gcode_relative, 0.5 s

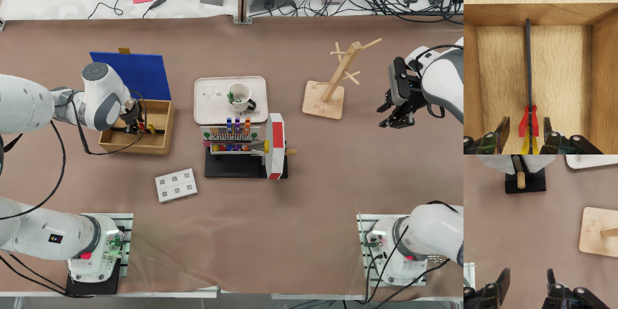R 328 -409 304, -5 22 -97, 99 -8 -7, 45. L 408 396 79, 0 -1 -100, 100 -7 0, 41. Camera -43 27 1046, 32 1 -95, 0 -100 -1

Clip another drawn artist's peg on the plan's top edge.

T1 G91 G1 X0.0 Y0.0 Z0.0 A0.0 B0.0 C0.0 S45.0
T2 G91 G1 X0.0 Y0.2 Z0.2 A-0.1 B0.2 C-0.1 S1.9
